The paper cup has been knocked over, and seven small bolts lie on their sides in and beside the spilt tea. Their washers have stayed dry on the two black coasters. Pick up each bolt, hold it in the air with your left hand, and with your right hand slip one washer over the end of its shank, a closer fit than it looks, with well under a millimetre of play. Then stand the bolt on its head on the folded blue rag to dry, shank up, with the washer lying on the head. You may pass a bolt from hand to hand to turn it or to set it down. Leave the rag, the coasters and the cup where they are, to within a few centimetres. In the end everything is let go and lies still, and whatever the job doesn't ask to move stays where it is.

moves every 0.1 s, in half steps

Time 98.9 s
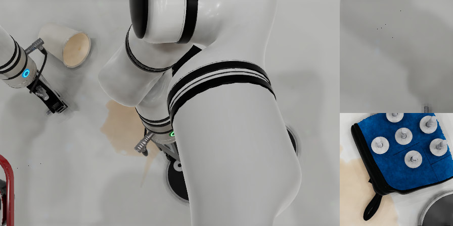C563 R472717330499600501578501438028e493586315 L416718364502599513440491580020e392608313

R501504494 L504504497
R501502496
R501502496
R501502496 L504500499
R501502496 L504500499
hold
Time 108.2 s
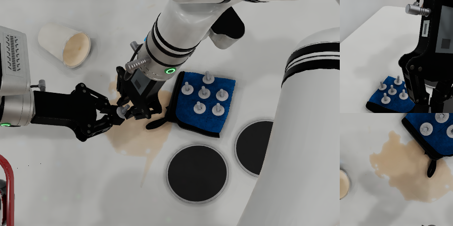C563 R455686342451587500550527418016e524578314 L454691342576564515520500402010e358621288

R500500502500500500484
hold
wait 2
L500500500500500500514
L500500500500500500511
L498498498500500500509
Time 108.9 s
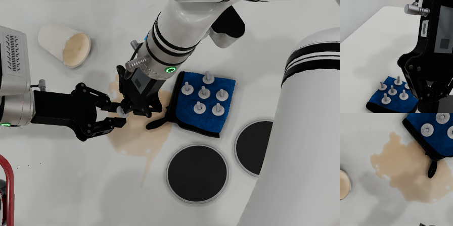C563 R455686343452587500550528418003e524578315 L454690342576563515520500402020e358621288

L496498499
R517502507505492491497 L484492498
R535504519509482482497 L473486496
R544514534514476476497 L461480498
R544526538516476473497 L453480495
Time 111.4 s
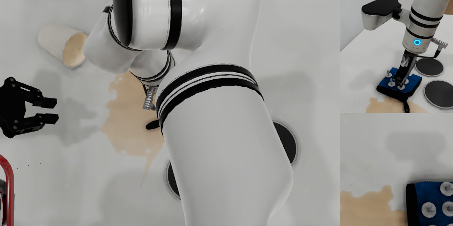C563 R474710356507598521595500469009e489586314 L431679340576563515519500402020e344613280

R498502502500500502509 L496502501
R500500500
hold
hold
hold
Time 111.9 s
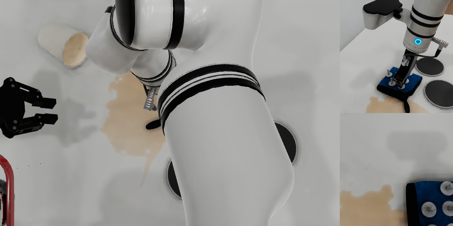C563 R474710356507598521595500469013e490585314 L430679340576563515520500402020e344613280

R498474502
R498452502
R500448486502500500517
R505456465502500500517
R504466447500496498512
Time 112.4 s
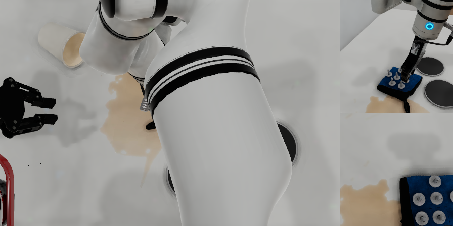C563 R475702350507598521595500467029e488575314 L430679340576563515520500402020e344613280

R503472453
R500478458
R501482465
R500486474
R500492486
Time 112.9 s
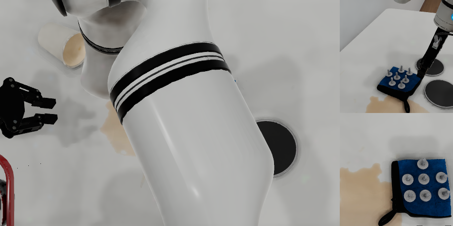C563 R476697342507598521595500468030e481565311 L430679340576563515520500402020e344613280

R499482482
R502470471
R501478480
R497490496
hold
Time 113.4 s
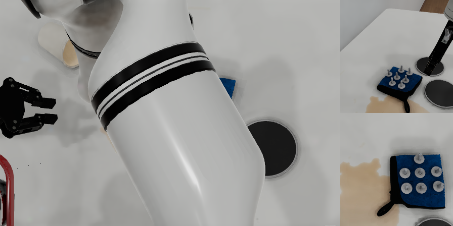C563 R476694338507597521595500469030e478561308 L430679340576563515520500402020e344613280

hold
hold
hold
hold
hold
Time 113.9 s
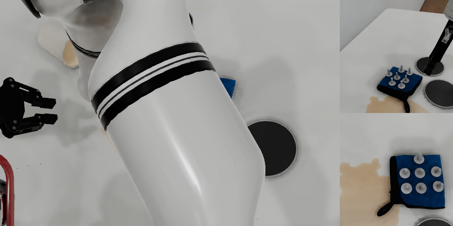C563 R476693338507597521595500469030e478561308 L430679340576563515520500402020e344613280

hold
hold
hold
hold
hold
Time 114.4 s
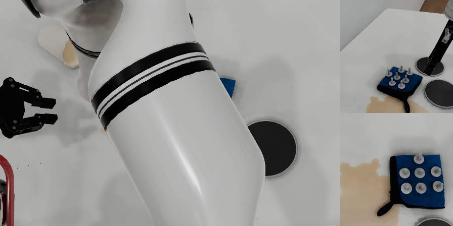C563 R476693338507597521595500469030e478561308 L430679340576563515520500402020e344613280

done
